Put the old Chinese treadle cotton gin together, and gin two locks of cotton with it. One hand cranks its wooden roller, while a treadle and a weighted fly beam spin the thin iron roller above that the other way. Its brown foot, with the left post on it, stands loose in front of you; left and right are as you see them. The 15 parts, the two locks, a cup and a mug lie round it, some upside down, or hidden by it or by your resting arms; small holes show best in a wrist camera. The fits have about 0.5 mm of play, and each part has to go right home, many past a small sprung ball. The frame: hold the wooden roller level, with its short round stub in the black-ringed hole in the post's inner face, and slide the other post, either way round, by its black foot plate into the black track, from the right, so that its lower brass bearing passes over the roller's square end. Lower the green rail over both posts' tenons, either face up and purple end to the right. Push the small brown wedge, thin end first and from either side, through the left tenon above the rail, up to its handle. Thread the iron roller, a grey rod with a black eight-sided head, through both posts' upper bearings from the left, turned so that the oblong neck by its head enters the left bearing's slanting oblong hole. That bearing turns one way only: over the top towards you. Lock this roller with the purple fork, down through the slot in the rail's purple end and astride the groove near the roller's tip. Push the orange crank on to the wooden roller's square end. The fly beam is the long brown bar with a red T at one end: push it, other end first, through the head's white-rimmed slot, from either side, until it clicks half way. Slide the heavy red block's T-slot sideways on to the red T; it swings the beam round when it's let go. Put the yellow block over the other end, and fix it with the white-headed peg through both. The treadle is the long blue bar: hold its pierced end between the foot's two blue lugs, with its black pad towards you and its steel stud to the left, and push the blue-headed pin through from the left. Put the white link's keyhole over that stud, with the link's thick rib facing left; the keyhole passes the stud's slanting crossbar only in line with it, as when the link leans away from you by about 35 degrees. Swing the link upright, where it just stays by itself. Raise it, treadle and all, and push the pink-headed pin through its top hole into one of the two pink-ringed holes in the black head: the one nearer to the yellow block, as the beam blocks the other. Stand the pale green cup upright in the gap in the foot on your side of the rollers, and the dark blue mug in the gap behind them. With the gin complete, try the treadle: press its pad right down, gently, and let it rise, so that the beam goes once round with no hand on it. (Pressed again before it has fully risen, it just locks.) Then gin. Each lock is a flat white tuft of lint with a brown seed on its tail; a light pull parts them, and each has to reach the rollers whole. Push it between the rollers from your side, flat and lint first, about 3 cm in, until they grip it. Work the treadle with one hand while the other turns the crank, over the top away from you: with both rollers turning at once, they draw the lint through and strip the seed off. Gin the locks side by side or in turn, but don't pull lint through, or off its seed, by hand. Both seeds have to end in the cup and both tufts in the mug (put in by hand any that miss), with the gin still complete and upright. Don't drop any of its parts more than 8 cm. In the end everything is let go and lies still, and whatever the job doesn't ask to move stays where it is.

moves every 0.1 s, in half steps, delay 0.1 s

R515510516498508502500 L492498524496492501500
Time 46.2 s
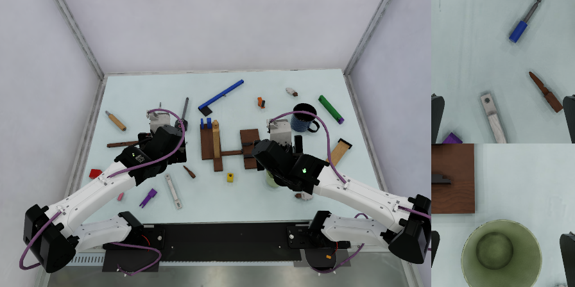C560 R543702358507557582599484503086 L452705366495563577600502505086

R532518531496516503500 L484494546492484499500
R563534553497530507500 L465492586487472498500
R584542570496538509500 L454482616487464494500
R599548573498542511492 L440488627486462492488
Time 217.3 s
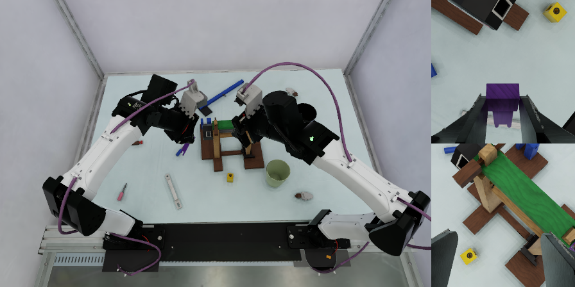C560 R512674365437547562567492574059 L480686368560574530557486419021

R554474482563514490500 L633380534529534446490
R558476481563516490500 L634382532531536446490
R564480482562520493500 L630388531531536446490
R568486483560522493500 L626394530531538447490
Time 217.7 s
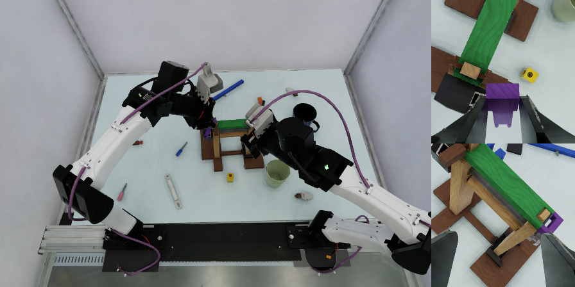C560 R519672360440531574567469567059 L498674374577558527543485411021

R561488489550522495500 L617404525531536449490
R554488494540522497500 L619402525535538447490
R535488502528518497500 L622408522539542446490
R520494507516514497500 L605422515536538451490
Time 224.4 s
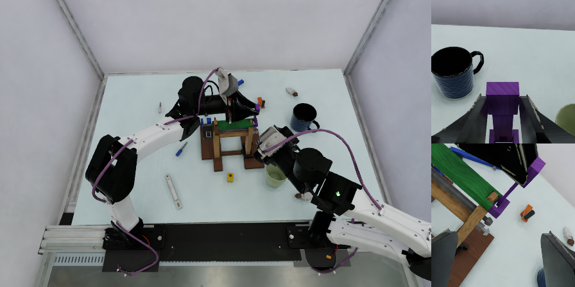C560 R529671357450510586573450548059 L530670382600494506506500400021

L497488496
L500494498
hold
hold
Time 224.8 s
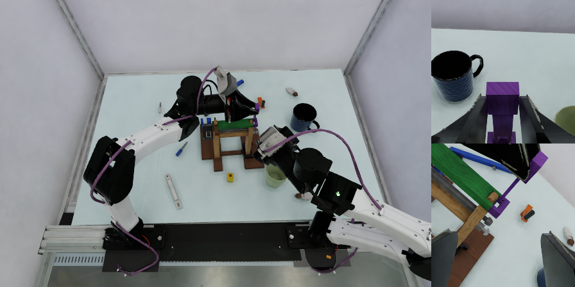C560 R529671357450510586573450548059 L529668382600493506506501400021

L500504502
hold
L502504502
L500504502
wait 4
L504508499
L506512499
L506516499
L506520499
L506520499
L506522501
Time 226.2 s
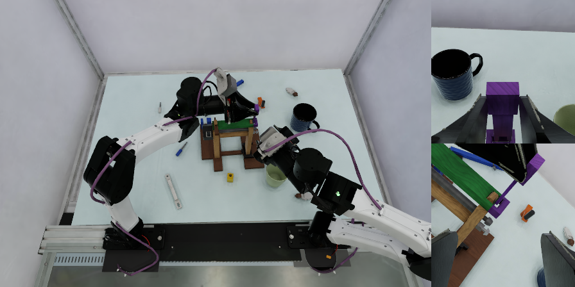C560 R529671357450510586573450548059 L529669381600494506506501400021

L506518501
L506516501
L506516501
L507516503
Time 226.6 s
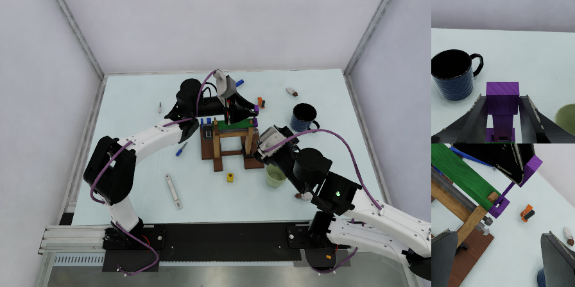C560 R529671357450510586573450548059 L529669381600493506506502400021

L507516503
L508516501
L507516503
L505516503
L503514504
L502512502
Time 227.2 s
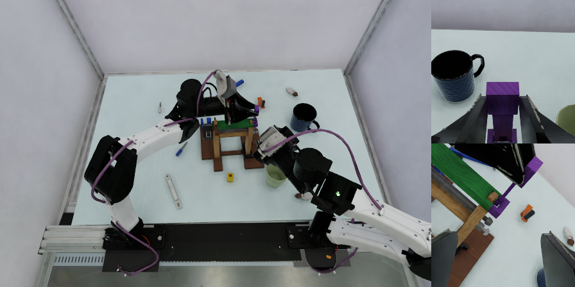C560 R529671357450510586573450548059 L529670382600493506506502400021

L500508500
hold
hold
hold
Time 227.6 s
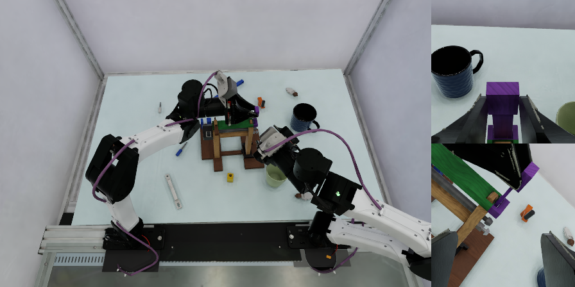C560 R529671357450510586573450548059 L530672382600494506506501400021

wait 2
L500496500
L500496500
L500494500
L500494498
L500504500
L500512500
L500522500
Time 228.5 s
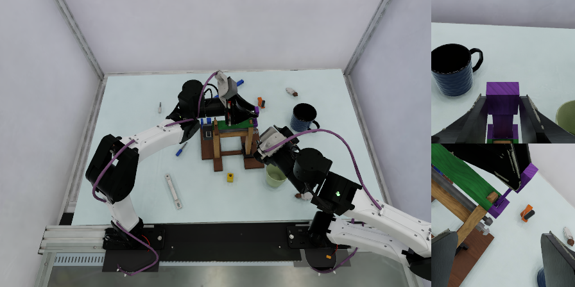C560 R529671357450510586573450548059 L530672382600494506506500400021

L500530500
L500536502
L501542504
L501546504
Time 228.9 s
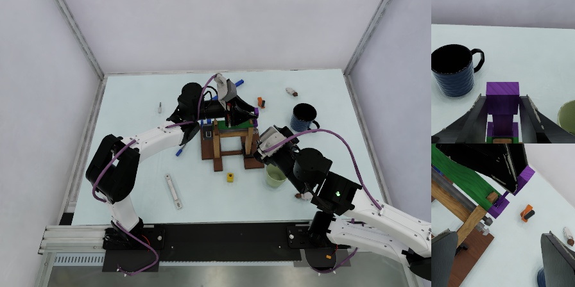C560 R529671357450510586573450548059 L529674381599493507507502400021

L501548504
L501542504
L500538502
L502538502
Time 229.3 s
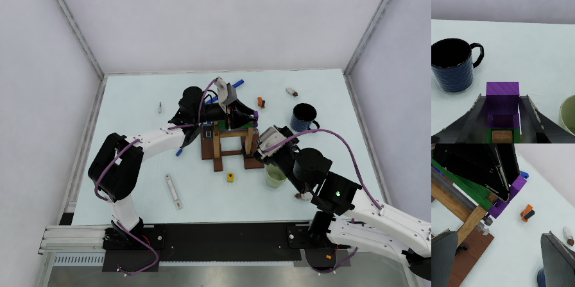C560 R529671357450510586573450548059 L530678382600493507507502400021

L502538500496502503490
L502532502
L500526502
L500524502
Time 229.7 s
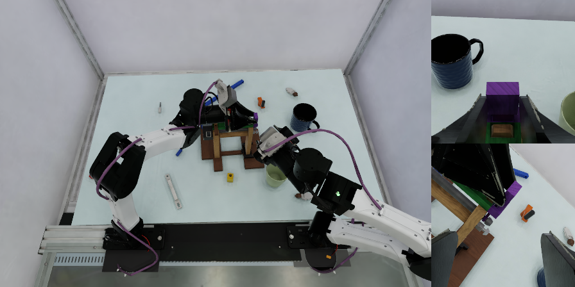C560 R529671357450510586573450548059 L530680382600493507507501400021

L500522502
L500522502
L500522502
L500520500
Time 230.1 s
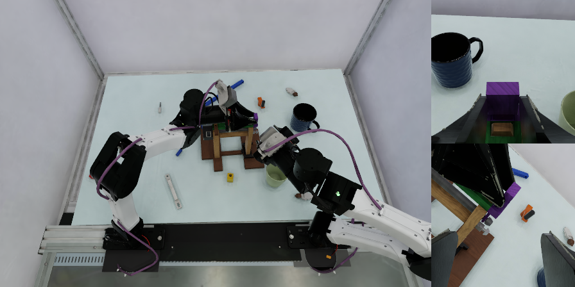C560 R529671357450510586573450548059 L530681382600494507507501400021

L500508500
L500506498
L500506498
L502506498
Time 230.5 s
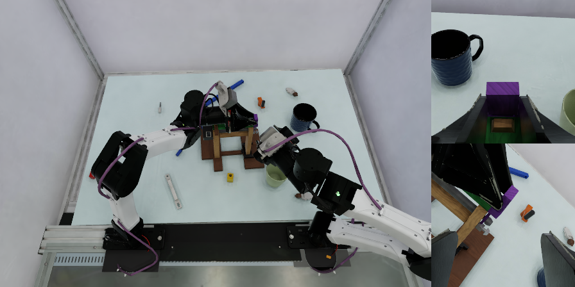C560 R529671357450510586573450548059 L530682382600494507507501400021

L502506498
L502506498
L500506498
L500506500
L500506500
L500506498
L500506498
R515490514495504497500 L500504500
R530480529491506494500 L500502500500500500490
R551468558478512492500 L500502500500500500516
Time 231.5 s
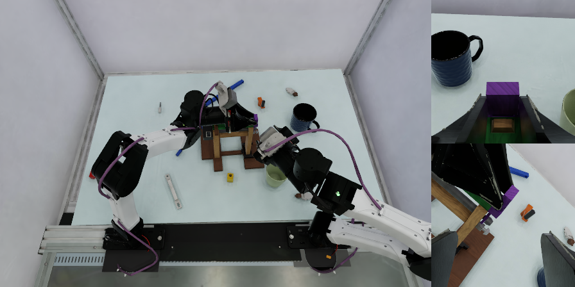C560 R530672358451512586572450548059 L530682382600493507507501400021

R567446577471518495500 L500502500500500500516
R559458589461518499500 L500482500500500500515
R543484590454514502500 L500458500
R528518595450512507500 L500442500
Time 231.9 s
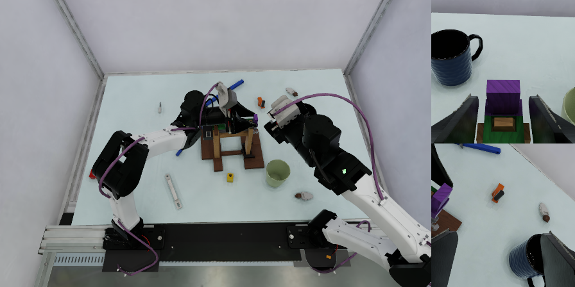C560 R541664375465526590577454543059 L530683382600494506506501400036

R521532600449514511500 L498428498
R517538603454518517500 L498426498
R514534607459520520500 L496426499509498494500
R510542610463522521500 L496424499513498492500
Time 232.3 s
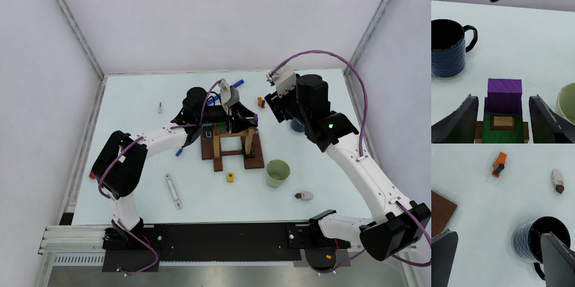C560 R545673393473549583583467546059 L530684382600499506506495400036

R508550610467524520500 L496422499514498489500
R506560607471524520500 L496422499516498487500
R505564603473524519500 L498422498516498487500
R502568599477526519500 L498424500516498487500
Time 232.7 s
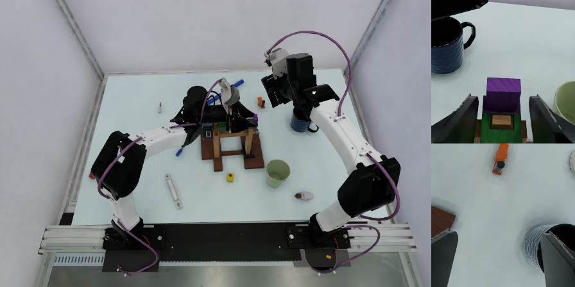C560 R545687410478562575589481542059 L530682382600499506506495400036

R502570597479526518500 L498436500514498489500
R499578592481526516500 L498464502509498492500
R498582590483526515500 L501492504
R495586584483528515500 L503510506
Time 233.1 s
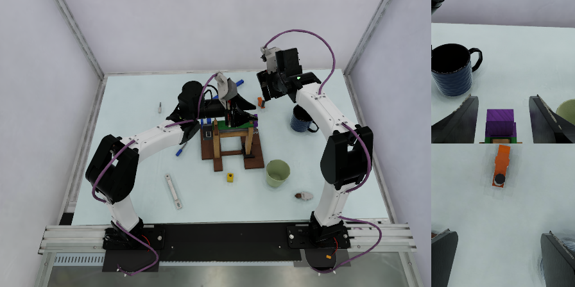C560 R543703424482572568593490534059 L530672381600493506506502400036

R492586579484528513500 L503514506
R492572567490524512500 L503514504
R496558554492522510500 L501516504
R501532538497520507500 L501518504
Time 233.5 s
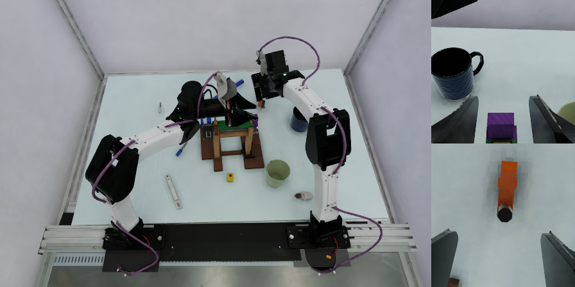C560 R541719432484578561596497528059 L530672381600492506506502400036

R501506538503516506500 L501518504
R505488528505514505500 L503518504
R506478523507510503500 L500516502
R508476519507510503500 L500510500
